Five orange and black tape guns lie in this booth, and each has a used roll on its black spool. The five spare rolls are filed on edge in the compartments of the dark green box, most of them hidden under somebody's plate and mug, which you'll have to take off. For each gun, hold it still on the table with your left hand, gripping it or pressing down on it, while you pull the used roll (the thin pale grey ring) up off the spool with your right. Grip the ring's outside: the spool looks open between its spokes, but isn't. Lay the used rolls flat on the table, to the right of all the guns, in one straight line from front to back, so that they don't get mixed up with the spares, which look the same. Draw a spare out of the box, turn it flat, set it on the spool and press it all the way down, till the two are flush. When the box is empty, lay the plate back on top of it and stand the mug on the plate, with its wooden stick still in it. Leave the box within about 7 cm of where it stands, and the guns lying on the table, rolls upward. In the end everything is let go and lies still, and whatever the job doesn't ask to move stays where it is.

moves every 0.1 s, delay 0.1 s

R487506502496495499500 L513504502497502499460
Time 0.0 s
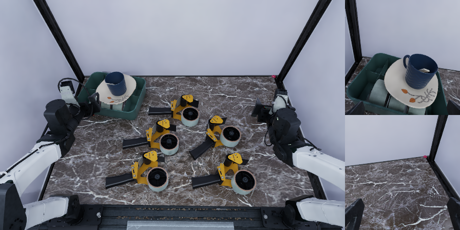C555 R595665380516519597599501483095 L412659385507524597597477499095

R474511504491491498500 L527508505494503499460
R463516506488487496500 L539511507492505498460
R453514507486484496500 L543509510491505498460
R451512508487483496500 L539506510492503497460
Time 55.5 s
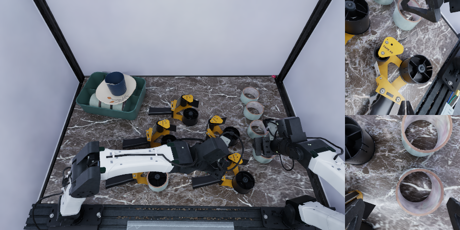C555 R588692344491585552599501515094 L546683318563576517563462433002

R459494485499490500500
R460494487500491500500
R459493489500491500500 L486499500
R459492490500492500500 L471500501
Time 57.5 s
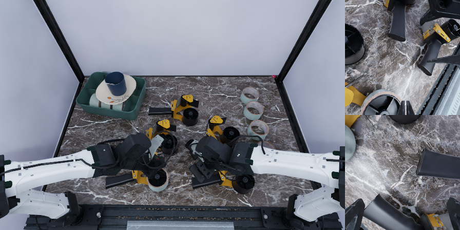C555 R520694325461587532565502576094 L490683320564574519564462433002

R448491484501483503500 L459502497498504499500
R448491484501483503500 L458503497498504499500
R448493484500483503500 L458508495497504500500
R449495483500483503500 L458510494497505500500
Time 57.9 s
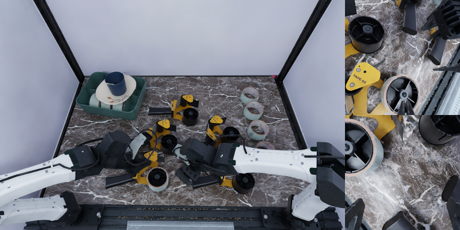C555 R506694322456586526554502584094 L476683322566573521564462433002

R452498483500484503500 L464514493497506500500
R457499483500485502500 L471516492497506500500
R463498484500487502500 L478516491497506499500
R474495488500490502500 L489511491497506499500
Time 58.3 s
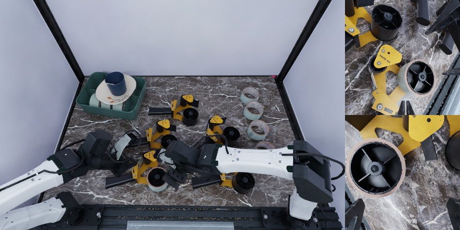C555 R494696319453586519542503591094 L463686322565573521564462433002

R479494489500492502500 L496507493497505498500
R481494490500492502500 L501505494497505498500
R479495490500493502500 L502505495497504498500
R481497489500493502500 L502505497497503498500
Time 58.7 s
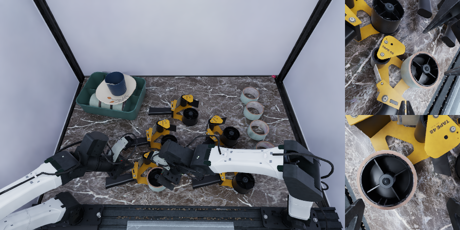C555 R489697318451586516537503593094 L460689321565574518562462431002

R483496489500494502500 L502504498498502498500
R484495489500494502500 L503503499498502498500
R482493490500494502500 L503503499498501497500
R481493490500494502500 L503502500499501497500
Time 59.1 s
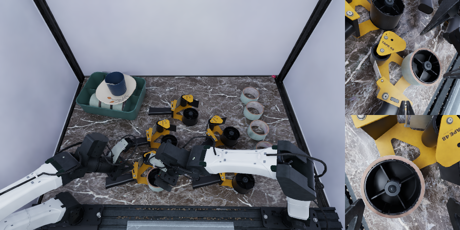C555 R486699317451586514533503594094 L460690320565574517562462431002

R485493491500495502500 L504501501499501497500
R490494491500496501500 L504499502499501497500
R493494492500497501500 L505497502499501496500
R493493492500497501500 L505496502500501496500
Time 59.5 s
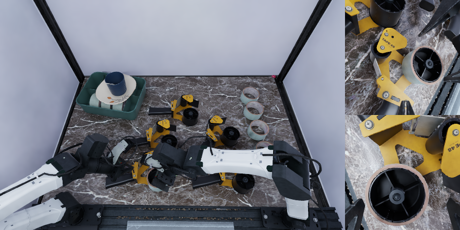C555 R483699317450585514531503595094 L460692320564575517562462431002

R493493492500497501500 L505496502500501496500
R493493492500497501500 L505497501499501497500
R495494493 L503498501
R498498495 L502499500
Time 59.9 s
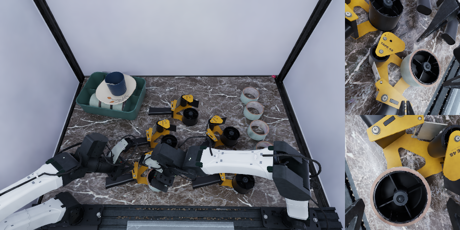C555 R482697316448585513529503596094 L460690320567573517560461431002

R502501498
R503502499
R502502500
hold
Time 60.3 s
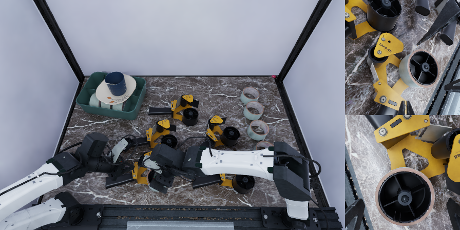C555 R481697315449585512528503596094 L461690320567572516560459431002

hold
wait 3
R499511500 L500505500
R499523499 L499510500
R499523499 L499510500
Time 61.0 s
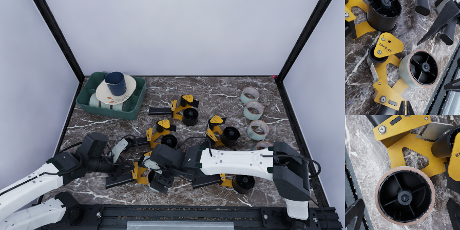C555 R481698315449585512528503596094 L461691320567572516560459431002

R500528499 L499514499
R500528498 L499513500
R499526498 L499513500
R500521498 L499510500
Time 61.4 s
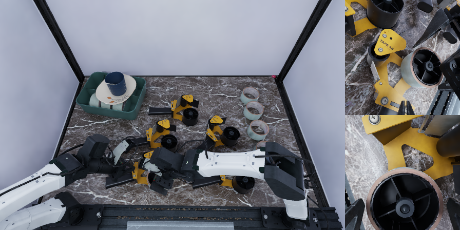C555 R481704315450586512528503596094 L461694320567573516560459431002

R500514498 L499510501
R500507498 L500511501
R500505498 L499513500
R502506498 L499510500
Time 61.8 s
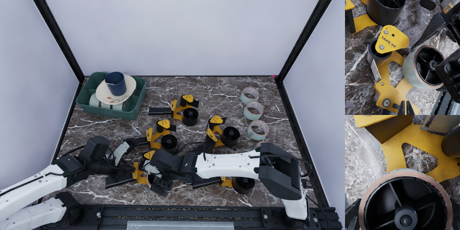C555 R481707315449585512528503596094 L461697320567573516560459431002

R503506498 L499505501
R503506499 L500502501
R501502500 L499502500
L499503500
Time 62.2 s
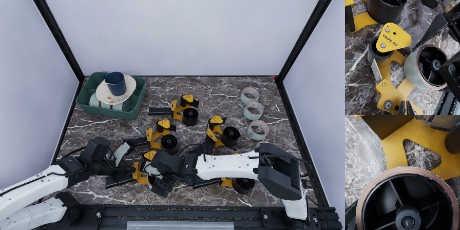C555 R481709314449585512528503596094 L461698320567572516560459431002

R500499501500500501474 L498505499
R500500500500500500474 L498507499
R501500500500500500483 L497509499500500502500
R501500499500500500483 L496511498499500503500
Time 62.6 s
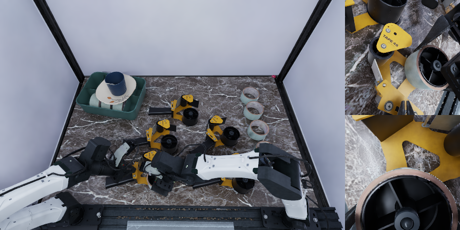C555 R481709314449585512528503596085 L461698320568572516560459431002

R501500500500500500483 L495513497499500504500
L494512497498500504500
L493512496498500505500
L493512496497500505500
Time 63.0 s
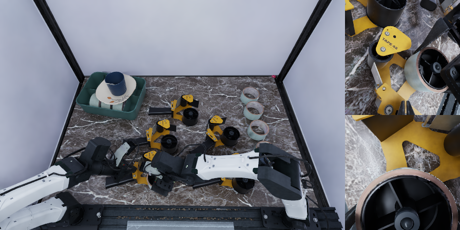C555 R481709314449585512528503596085 L462698321569571517559460430002

L493512496497499505500
L493512495497499505500
L492512495497499505500
L492512495497499505500
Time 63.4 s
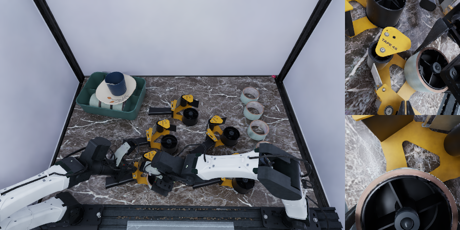C555 R481709314449585512528503596085 L462698321569570517558460429002

L493512495497499505500
R501490500 L493511495496499505500
R500480501 L493511495496499505500
R501465501 L493511495496499505500
R501451502 L493511495496499505500
R501450502 L493511495496499505500
R501439502 L493511495497499505500
R501432502501500503490 L493510495497498505500
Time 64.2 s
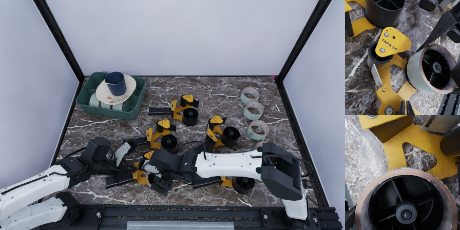C555 R481705314451587512528503596085 L462698321569570517558460429002

R500437503501500503490 L493510495497498505500
R500448502501500504490 L493511495497498505500
R503466501 L492511495497498505500
R505479501 L492511495496498505500
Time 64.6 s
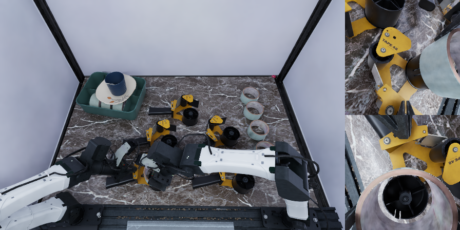C555 R480693315450585512528503596085 L462698321569570517558460429002

R503481501 L492511495496498505500
R515478503500505502490 L492511495496498505500
R528475504501511502490 L492511495496498505500
R538476505501514502490 L492496495497498505500
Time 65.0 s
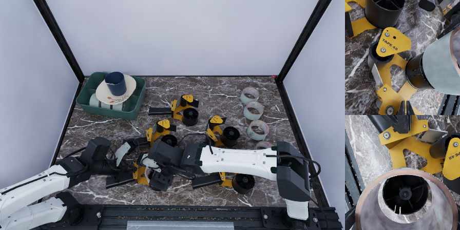C555 R483692314451586512529503596085 L462698321569570517558460429002

R541479508501516502490 L493481495497498505500
R533486509501515502490 L493473495497498505500
R533492511501515501490 L495463496497499503500
R534495514501516501490 L500450499
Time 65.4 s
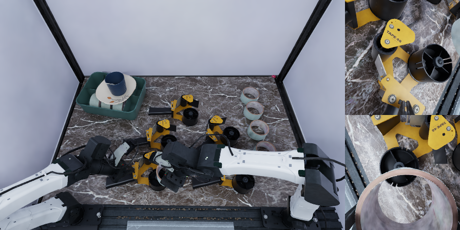C555 R494687313452586516538504592085 L459697320564576514562461432002

R531494515502515501490 L503448502
R533491517502516502490 L504459502502500497500
R536490519503518503490 L503475500502500497500
R544494520502519502490 L503483500502500497500
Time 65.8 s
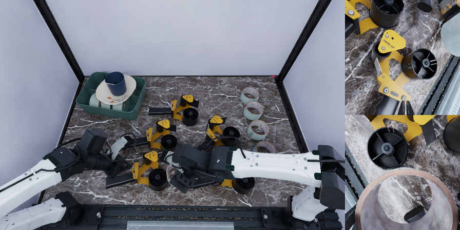C555 R503687313455587521547504588085 L459688320563577513563461433002

R546494520503520502490 L505483502503500496500
R545494520503520502490 L506481504504500495500
R545496519503520501490 L507480505505500495500
R546497519502520501490 L507481505505500495500
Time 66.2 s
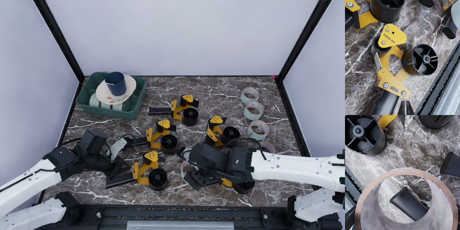C555 R517687316458586528560503580085 L458688319562578512563461433002

R548499519502520500490 L506485504504500496500
R550500518502520499490 L504493503
R552501516502519498490 L503497501
R552503515501519497490 L503498501
